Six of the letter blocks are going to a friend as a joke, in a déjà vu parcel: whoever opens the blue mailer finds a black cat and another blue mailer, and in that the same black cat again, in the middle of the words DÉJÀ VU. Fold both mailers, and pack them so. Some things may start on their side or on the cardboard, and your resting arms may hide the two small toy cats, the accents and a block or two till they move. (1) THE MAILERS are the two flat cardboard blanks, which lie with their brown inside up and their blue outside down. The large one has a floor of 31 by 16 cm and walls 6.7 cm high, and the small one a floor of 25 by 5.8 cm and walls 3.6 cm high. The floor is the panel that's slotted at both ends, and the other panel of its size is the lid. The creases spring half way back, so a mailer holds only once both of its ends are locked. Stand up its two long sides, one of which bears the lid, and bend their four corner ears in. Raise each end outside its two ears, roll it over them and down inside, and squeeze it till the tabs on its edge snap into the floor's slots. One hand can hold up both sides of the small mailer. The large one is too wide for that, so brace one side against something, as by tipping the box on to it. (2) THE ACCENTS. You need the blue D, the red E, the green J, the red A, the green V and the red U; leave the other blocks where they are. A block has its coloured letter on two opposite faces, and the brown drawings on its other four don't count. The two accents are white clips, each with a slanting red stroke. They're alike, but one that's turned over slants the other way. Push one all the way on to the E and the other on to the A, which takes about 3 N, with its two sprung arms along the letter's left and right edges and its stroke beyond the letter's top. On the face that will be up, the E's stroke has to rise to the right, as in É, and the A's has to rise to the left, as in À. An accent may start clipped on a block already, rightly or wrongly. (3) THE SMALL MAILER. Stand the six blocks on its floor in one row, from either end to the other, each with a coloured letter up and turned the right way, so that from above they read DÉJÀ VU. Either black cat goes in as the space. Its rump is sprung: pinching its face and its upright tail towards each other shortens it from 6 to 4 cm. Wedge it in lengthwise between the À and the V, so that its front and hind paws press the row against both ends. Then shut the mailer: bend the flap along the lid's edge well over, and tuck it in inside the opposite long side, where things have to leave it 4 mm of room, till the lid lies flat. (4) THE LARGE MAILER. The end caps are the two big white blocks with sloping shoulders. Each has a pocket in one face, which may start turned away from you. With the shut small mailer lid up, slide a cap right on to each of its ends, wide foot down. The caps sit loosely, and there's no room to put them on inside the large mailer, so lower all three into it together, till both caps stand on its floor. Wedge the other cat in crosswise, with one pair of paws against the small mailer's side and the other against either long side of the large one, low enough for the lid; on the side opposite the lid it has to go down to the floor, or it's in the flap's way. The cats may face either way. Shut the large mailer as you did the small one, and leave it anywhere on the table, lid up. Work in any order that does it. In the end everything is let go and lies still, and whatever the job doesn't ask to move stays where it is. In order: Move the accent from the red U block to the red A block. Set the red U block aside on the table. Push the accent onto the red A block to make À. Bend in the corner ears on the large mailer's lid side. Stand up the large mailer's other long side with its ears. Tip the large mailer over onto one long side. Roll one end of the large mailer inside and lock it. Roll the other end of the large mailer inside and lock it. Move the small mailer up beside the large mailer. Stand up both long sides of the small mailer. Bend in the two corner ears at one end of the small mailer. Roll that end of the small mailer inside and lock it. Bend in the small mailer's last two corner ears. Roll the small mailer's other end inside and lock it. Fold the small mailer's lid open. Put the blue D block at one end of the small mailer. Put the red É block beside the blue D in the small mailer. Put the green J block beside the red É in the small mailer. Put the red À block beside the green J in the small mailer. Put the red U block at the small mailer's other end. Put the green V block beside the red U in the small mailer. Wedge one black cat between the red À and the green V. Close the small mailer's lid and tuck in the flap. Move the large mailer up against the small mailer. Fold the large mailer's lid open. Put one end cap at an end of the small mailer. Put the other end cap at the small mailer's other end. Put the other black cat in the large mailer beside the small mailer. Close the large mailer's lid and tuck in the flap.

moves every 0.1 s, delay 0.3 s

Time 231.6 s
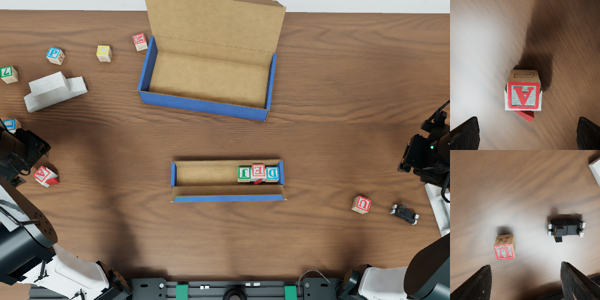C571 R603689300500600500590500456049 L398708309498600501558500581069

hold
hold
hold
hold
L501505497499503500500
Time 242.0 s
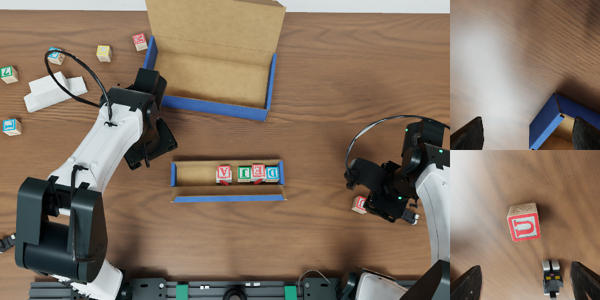C571 R587704289499600498547502588063 L461706315499600499586501551064

R499508501500499500500 L431491465504471499500
R502502506501500500500 L435491460504471500500
R501500505 L442492453504471500500
R501500504 L447492448504470500500
R500499504 L454493441504469500500
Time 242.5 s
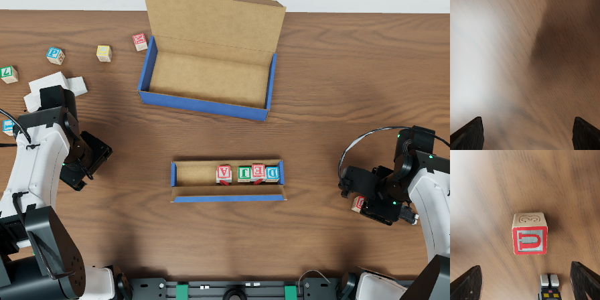C571 R586708289499600499539501592063 L426705303499600499550501586064

R500499504 L460493437504468501500
R500499504 L472494438504470501500
R500499504 L480494442503473501500
R501499504 L491502459502482499500
R501498503 L499509474501490497500
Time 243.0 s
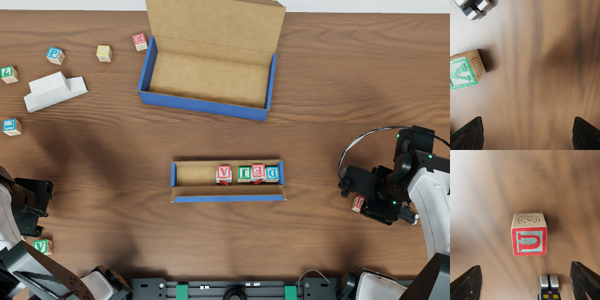C571 R586709289499600499539502592063 L405704278497600500502501600064

R500498503 L503512489501497497500
R500499502 L500510498
L499506501
L501503500
hold
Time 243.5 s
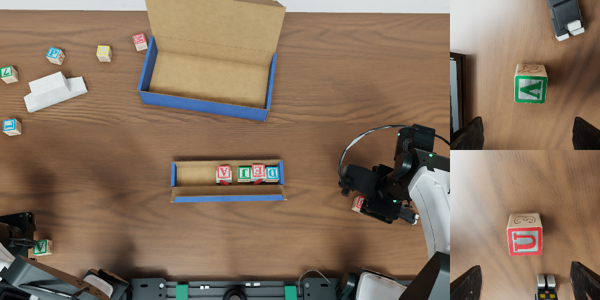C571 R587708290500600499539501592063 L402707267498600498484501599064

hold
hold
hold
hold
hold
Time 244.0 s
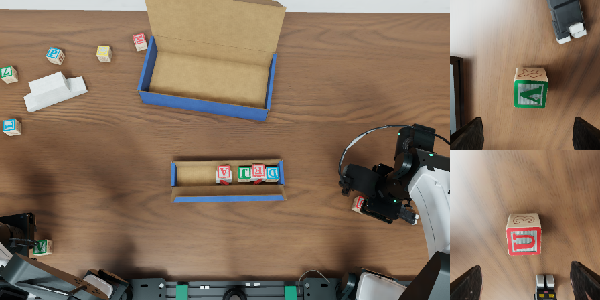C571 R587708290500600499539501592063 L402708267499600498484502599064

hold
hold
hold
R500507496 L502507498500502500500
R500514492499500500500 L505514497500504499500
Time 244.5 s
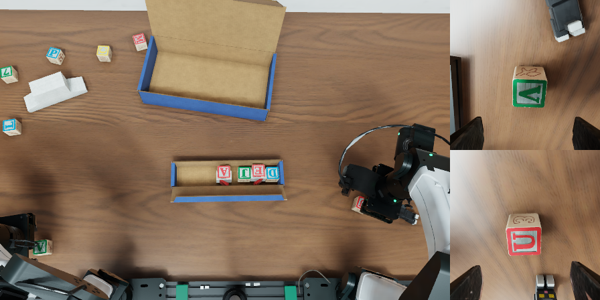C571 R587708290500600499538501592063 L402708267500600500485500599064

R499521489497500501500 L506519497499503498500
R497526485495500502500 L504520498
R496526488495500501500 L501520499
R496525489496500501500 L501519500
R496521490496500501500 L500516500500500499500
R497518490496500501500 L500513501
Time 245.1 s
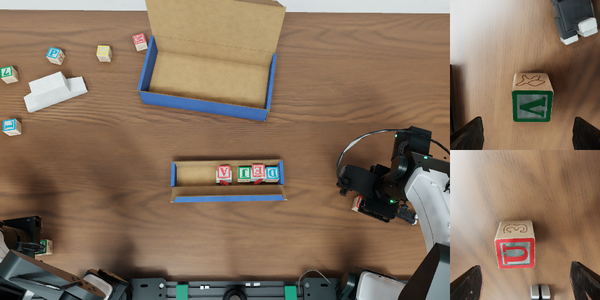C571 R587714291500600502537498593063 L403715266499600500488500599064

R498514491497501501500 L499509501
R498512491 L499506501500500500500
R497509490 L499504500
R496508489497500501500 L501502500
R496507489 L501501500
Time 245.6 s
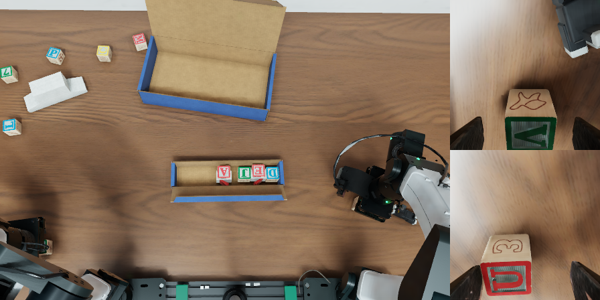C571 R588719292500600502537498593063 L402720267499600501488499599064

R497506488497501501500
R497506488497501501500
R497506489
R497504492
R498501496
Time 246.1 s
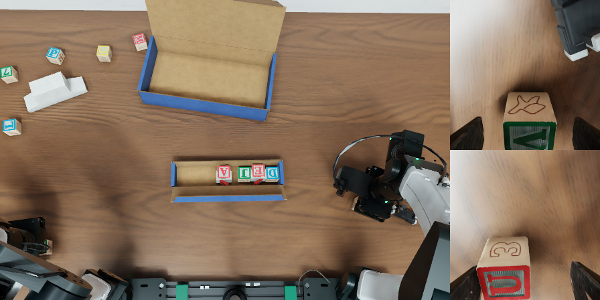C571 R587720292500600501537499593063 L402720267498600501488499599064

R499500498
hold
hold
hold
R500500499500500500460 L500500499499500500460
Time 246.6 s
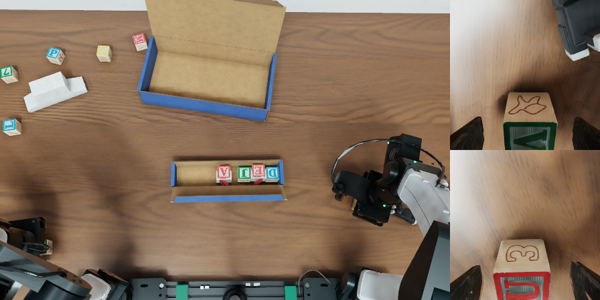C571 R587721290499600500537501593063 L402720267499600501488499599064

R500500500500500500460 L500500500499500500460
R500499500500500500476 L500500500500499500476
R500499500500500500489 L499500500500499500490
R502484511504500498489 L500500500500499500490
R504470521508500497489 L500500500500500500490
R494470531507499498490
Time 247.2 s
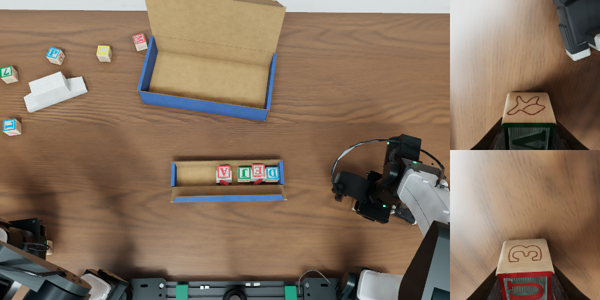C571 R587721289499600499537501593030 L402720267499600501488499599030

R485477538504499499490
R469483544500498500490
R460484552499498500490
R450482556501497500490
R444481554502497500490
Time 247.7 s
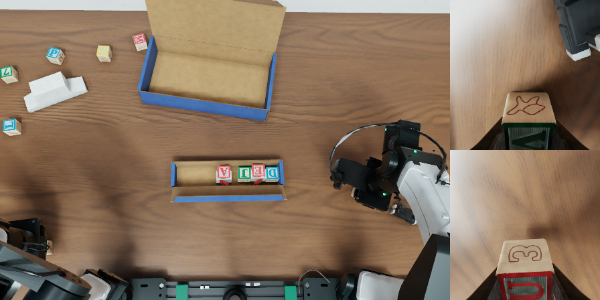C571 R582713299500600503534497594030 L402720267499600501488499599030

R437485545501497500490
R433489539500497500490
R429492531500497500490
R427493526500497500490
R425493517501496500490
